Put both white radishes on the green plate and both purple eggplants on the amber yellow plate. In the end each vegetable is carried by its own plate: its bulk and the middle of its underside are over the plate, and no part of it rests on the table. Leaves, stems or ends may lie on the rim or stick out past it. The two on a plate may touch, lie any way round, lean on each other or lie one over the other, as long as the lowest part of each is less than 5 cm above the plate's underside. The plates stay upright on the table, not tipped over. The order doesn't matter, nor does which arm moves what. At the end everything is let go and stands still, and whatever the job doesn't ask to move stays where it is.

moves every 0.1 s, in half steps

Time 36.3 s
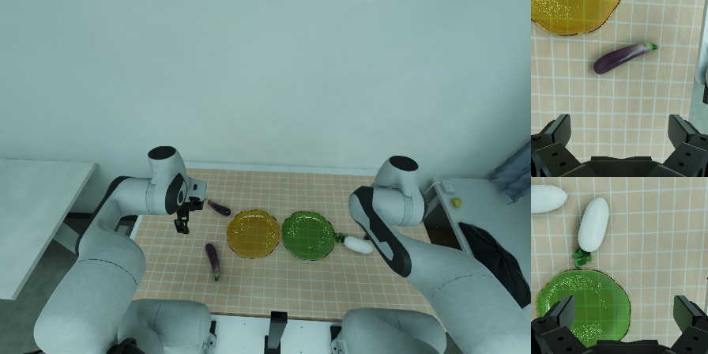C551 R588708358500600498494498400085e582623241 L434706361500600495498495400085e431623246

R506518507500502500500 L503520499500508500483
R511538511500504500500 L506540500500516500483
R523582523500512500500 L512580498501538498484
R534624532500518500500 L517616496501558498500
R546658541496528498500 L519636495501574498500
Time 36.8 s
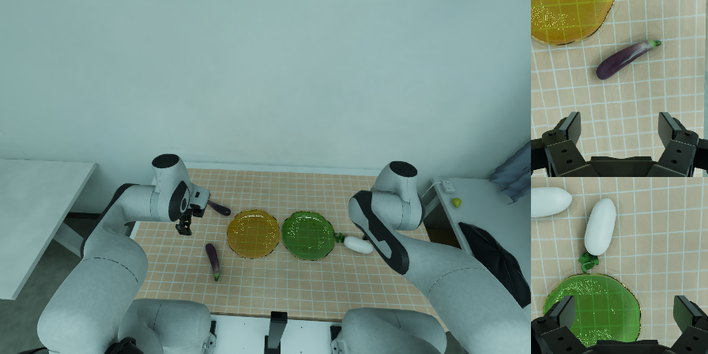C551 R590716361499600502490502401085e582621245 L435715362500600498480498402068e430622247

R550678545494532500500 L518642494500584500500
R553684549494536500500 L518638494498588499500
R552684550494536500500 L517632496498588499500
R550672547494532500500 L518632499498588499500
R547662544494526500500 L518634499500590500500
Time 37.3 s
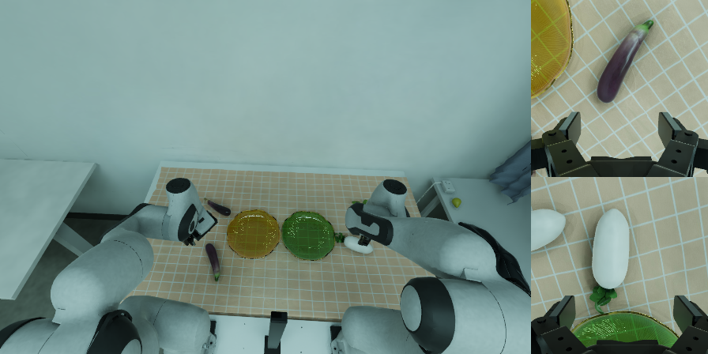C551 R599745369500600502470502405085e584615272 L438738361500600501432501426068e426619258

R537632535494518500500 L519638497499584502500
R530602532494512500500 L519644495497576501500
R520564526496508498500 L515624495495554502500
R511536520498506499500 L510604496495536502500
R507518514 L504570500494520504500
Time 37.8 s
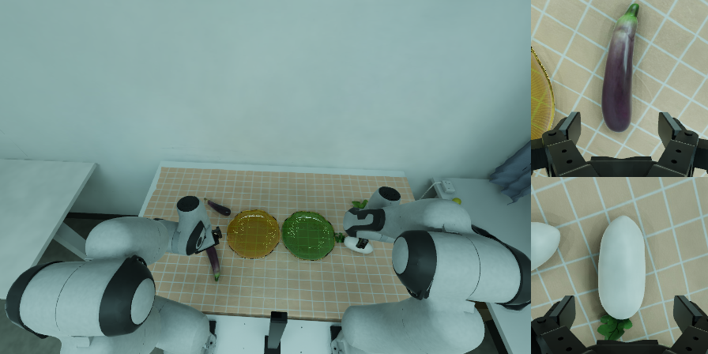C551 R603760373500600500465500406085e587616291 L441759361501600501410502456068e427615278

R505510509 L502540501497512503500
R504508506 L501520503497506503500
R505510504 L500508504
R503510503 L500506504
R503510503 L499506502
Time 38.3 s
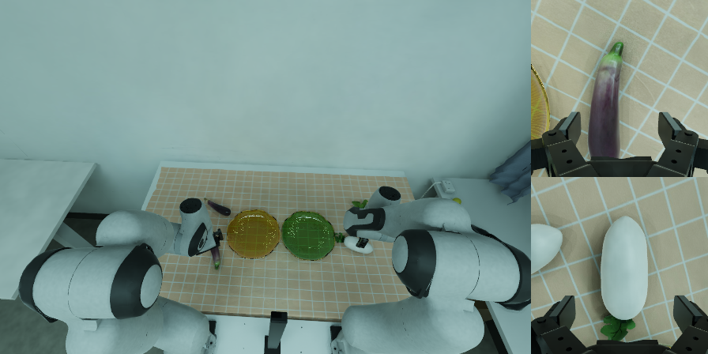C551 R603760373500600500464500407085e587617292 L442762361500600501409501458068e428615283

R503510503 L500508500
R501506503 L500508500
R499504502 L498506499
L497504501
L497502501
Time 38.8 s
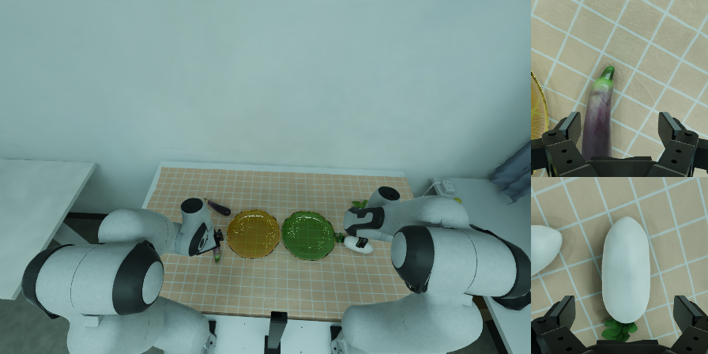C551 R603762374500600500464500407085e588617294 L442762361500600500409500459068e429615284

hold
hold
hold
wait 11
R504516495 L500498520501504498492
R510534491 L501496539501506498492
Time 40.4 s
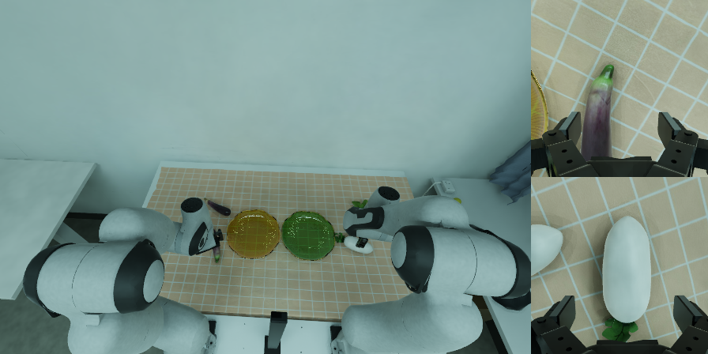C551 R604762374500600500464500407085e588617294 L441762362500600500408500461064e429615286

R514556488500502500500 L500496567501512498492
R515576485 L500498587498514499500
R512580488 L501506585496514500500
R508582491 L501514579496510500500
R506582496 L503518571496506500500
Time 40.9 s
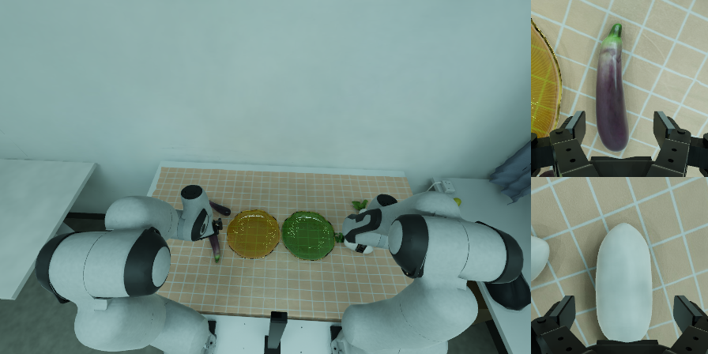C551 R605771372501600501462501407085e589619301 L440759375500600502405501469060e430616292

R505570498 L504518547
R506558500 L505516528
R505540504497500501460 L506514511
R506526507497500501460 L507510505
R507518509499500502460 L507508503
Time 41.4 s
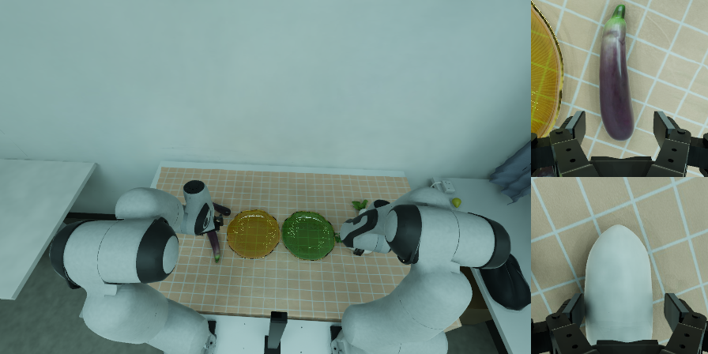C551 R605777371501600500462501407070e591622308 L440761379499600501405500470060e432617297

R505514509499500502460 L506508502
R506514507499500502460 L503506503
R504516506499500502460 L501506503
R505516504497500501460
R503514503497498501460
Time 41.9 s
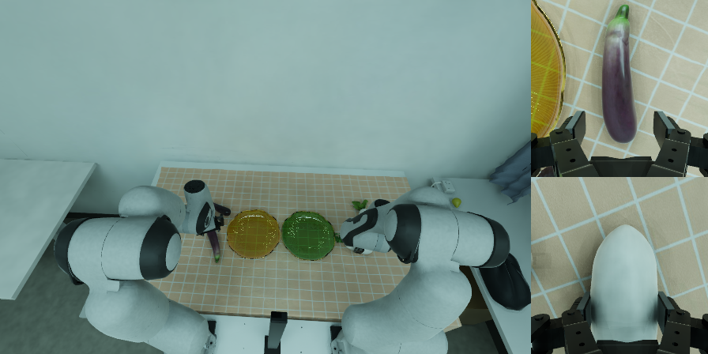C551 R605777372500600501462501408052e591622309 L441762380500600500405500469060e433617299

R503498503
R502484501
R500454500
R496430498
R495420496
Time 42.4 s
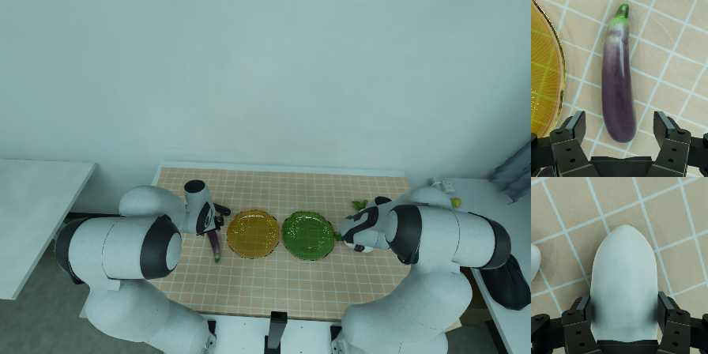C551 R606775373500600499462499408052e590622307 L441762380500600500405500469060e433617299

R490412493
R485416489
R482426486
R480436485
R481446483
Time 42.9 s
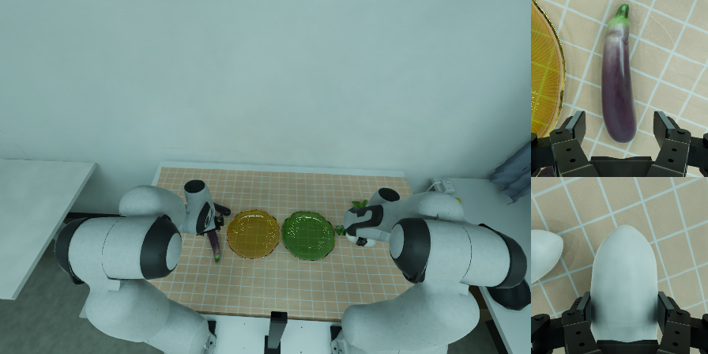C551 R605765375500600500462500407052e589618298 L441762380500600500405500469060e433617299

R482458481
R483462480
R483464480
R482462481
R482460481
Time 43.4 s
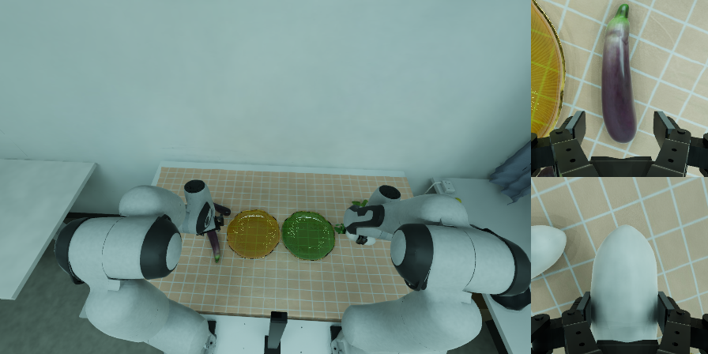C551 R604761375499600500463500407052e588617295 L441762380500600500405500469060e433617299

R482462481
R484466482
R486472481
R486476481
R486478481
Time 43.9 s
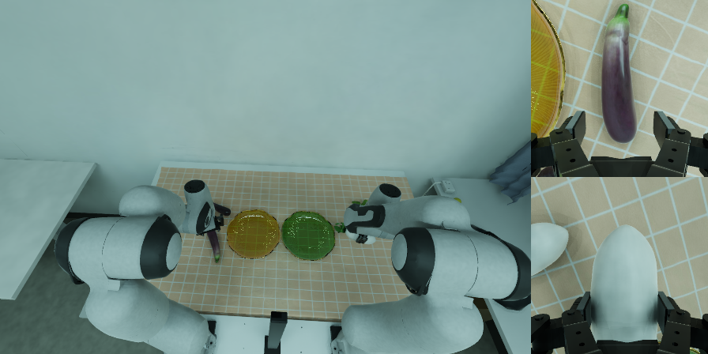C551 R603759375499600500463500407052e587617293 L441762380500600500405500469060e433617299

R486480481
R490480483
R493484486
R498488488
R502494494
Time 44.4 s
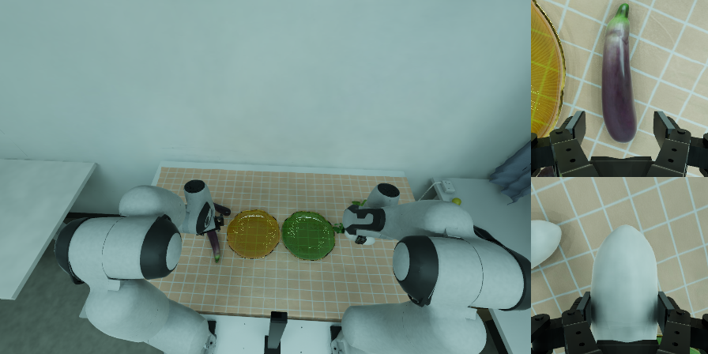C551 R601757373500600499463499407052e587616288 L441762380500600500405500469060e433617299

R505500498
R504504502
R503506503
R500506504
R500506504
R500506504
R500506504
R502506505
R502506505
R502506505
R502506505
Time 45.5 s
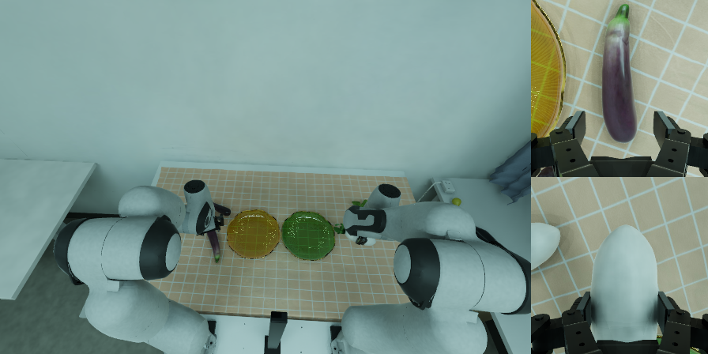C551 R602756372500600499462500407052e586616287 L441762380500600500405500469060e433617299

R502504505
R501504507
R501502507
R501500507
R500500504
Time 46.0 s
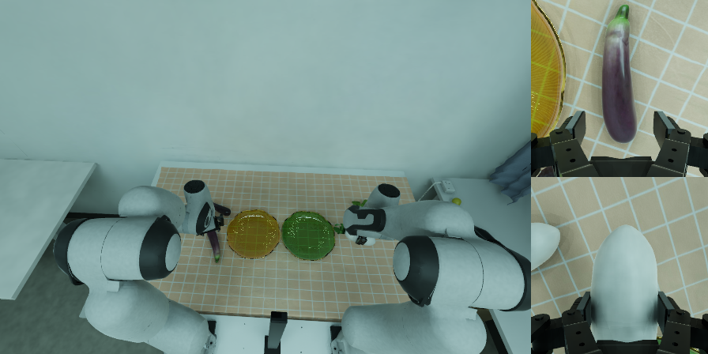C551 R602757373500600499462499407052e587616288 L441762380500600500405500469060e433617299

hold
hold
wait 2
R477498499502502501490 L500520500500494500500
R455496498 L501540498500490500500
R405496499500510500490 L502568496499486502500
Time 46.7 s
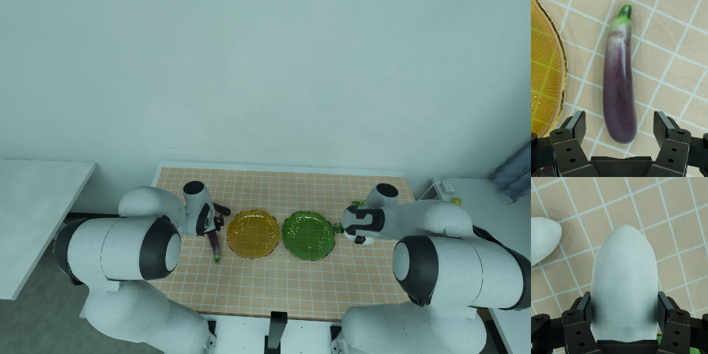C551 R599757374500600500463500407052e586616288 L441763379501600501406502467060e433617300

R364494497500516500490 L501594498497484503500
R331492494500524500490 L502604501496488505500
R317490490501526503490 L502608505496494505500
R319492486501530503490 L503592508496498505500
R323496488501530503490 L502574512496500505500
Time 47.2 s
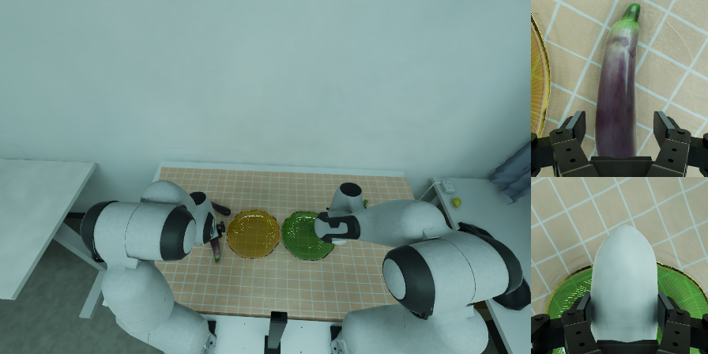C551 R568757374501600500452501412052e581616289 L441775377501600502408502461060e438621310

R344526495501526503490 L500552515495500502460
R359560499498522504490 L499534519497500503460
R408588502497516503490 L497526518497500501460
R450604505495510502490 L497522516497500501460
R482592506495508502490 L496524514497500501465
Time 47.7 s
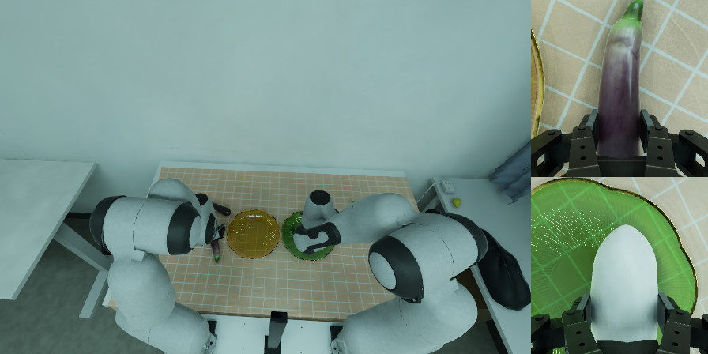C551 R546767372500600501445501417052e576619299 L442778377500600501408501462033e440622314

R497574507497506501490 L498524514497500501467
R502548510 L497524512497500501467
R502528510 L498522510497500501468
R500510506 L498498506
R498500506 L497474501
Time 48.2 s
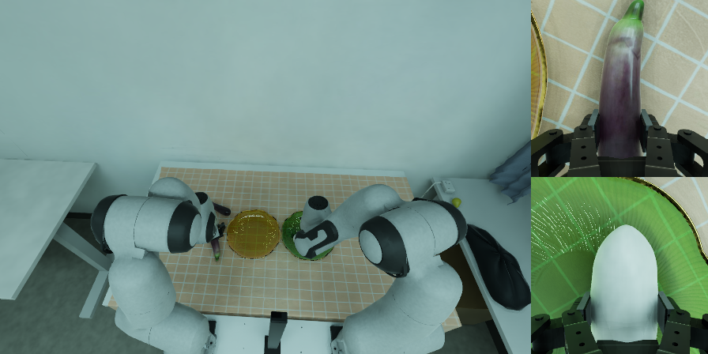C551 R546776373500600499444499417052e576623310 L442778379501600501408502462032e439622314

R498496504500504500521 L506432500
R501496503500504500521 L515390500
R501496503500504500521 L526376496
R502498501500504500516 L533374490
R502476501 L526408480
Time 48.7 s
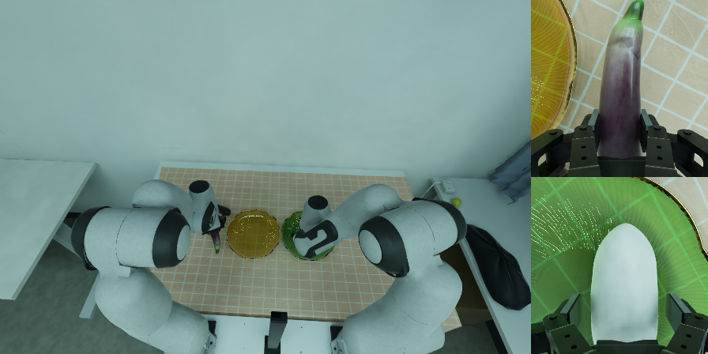C551 R546776373500600500444500417073e576623310 L444764383500600500407500462031e436619305

R502456501 L515444476
R512410503500506500500 L505472474
R524368504500508500500 L501488472
R572362520501518498512 L502492475
R615374531503530499512 L503490484
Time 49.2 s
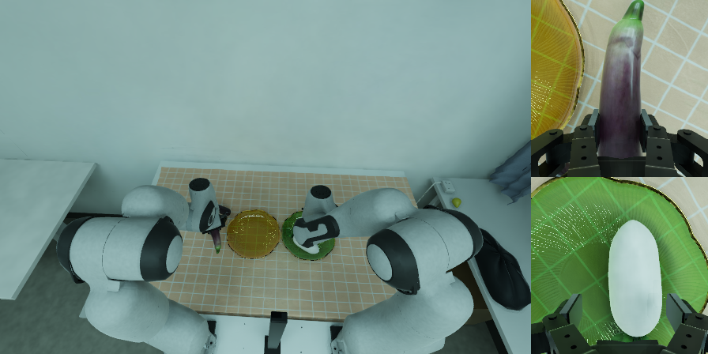C551 R549762377500600500437500422079e577619301 L445760380500600500408500462031e434617299

R650418540503544499512 L503488493
R668462545499552502500 L501490498
R669494548497560503500 L499492502
R663510552497568503500
R654518557497570503500
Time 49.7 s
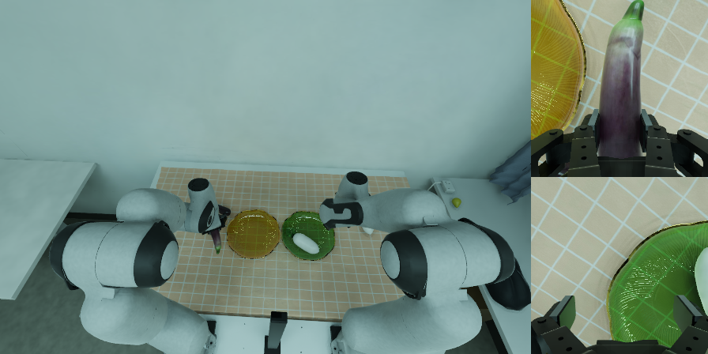C551 R581755387501600502414502450085e584618297 L445758379500600500408501462031e433616296

R649524563497572503500 L499504502
R649526568495568502500 L499504502
R652526571495564502500 L499504502
R645524568495552502500 L499504502
R636522564497544503500 L499504502
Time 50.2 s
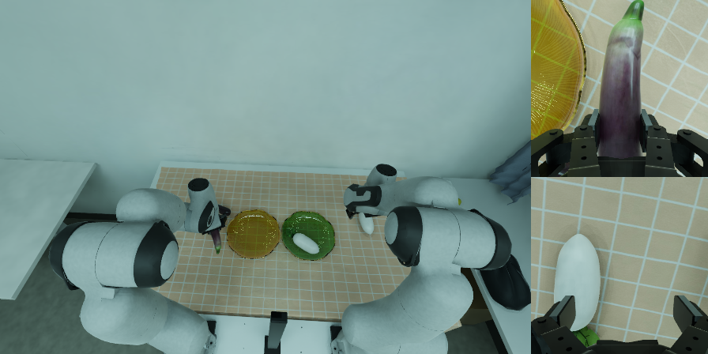C551 R611758399501600501401501488085e591622308 L445758379500600500408501462031e433616296

R604518553497528503500 L499504502
R576514541496518505500 L499504502
R537508526498510506500 L499504502
R511502515498504506500 L499504502
R495498507500502506500 L499504502
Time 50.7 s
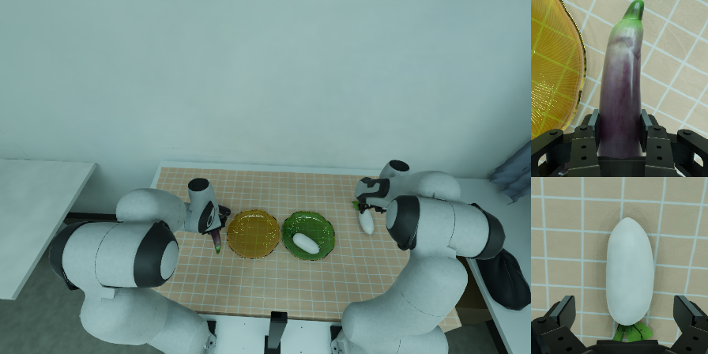C551 R624761405502600500400502498085e595627316 L445758379500600500408501462031e433616296

R490494502500502506500 L499504502
R489492500 L499504502
R491492501 L499504502
R491492501 L499504502
R496494500 L499504502
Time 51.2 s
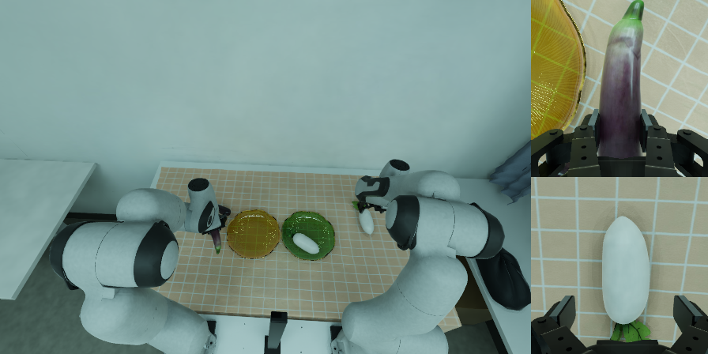C551 R623761405500600500400500500085e595627316 L445759379500600500408500462031e433616296

R498494499 L498504504
R502496496 L498502504
R502496496 L500502504
R502498496 L500500504
R499498497 L500498506
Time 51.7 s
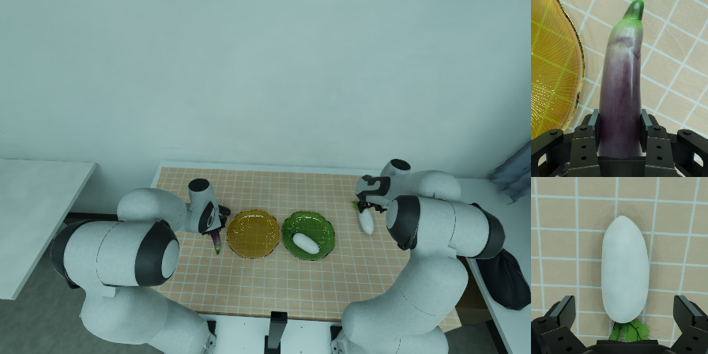C551 R623761405499600500400499499085e596627316 L445759379500600500408500462031e433616296

R499498497 L500498506
R499498497 L500498506
R499498497
R499498497
R499498497
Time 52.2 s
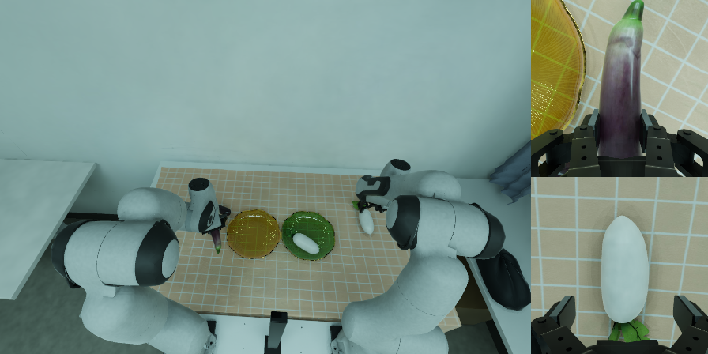C551 R623761405499600500400499499085e596627316 L445759380500600500408500462031e433616297

R499498497
R499498497
R499498497
R499498497
R499498497
R500500496
R500500496
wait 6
R499520497 L520500498500492500490
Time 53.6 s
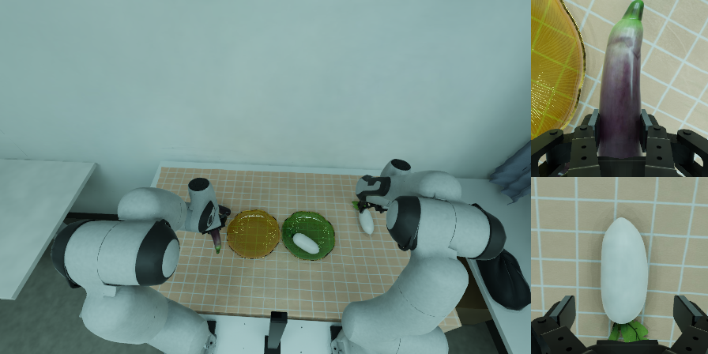C551 R623761405499600500400499499085e596627316 L445759380500600500408500461031e433616297

R498540495 L539498499500486500490
R498566495 L581496499500462500490
R500590500 L613494500500444500490
R502600505 L639502500498428499490
R503602512 L652510499498420499490
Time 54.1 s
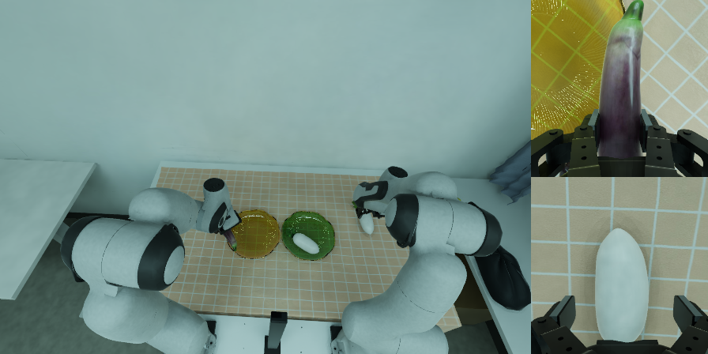C551 R622769402499600500400499499085e596628319 L461758380500600502422501437031e437617298

R504586517 L640544498496434498490
R503566519 L624572498496448498490
R504544521501500498460 L582588502496468498490
R505528524501498498460 L546594504496482498490
R504520526503498499460 L519578506496490498490
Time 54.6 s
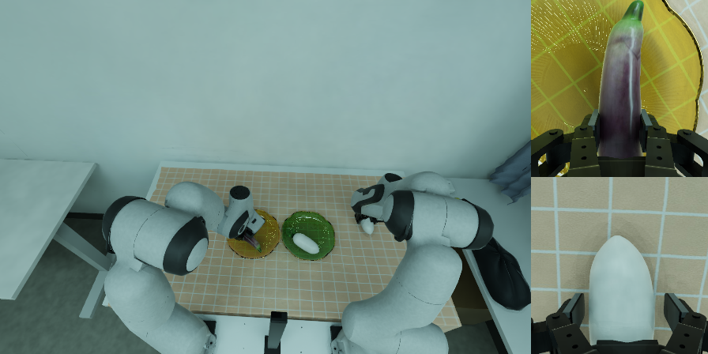C551 R622777401499600499400499499062e598632324 L479770379499600501440500420031e446621309

R504518526503498499460 L508558508496492498490
R504520526503500499460 L508536506498494499490
R503520523501500498460 L508520506
R504520521501500498460 L508508506
R501520518500500500460 L506502500
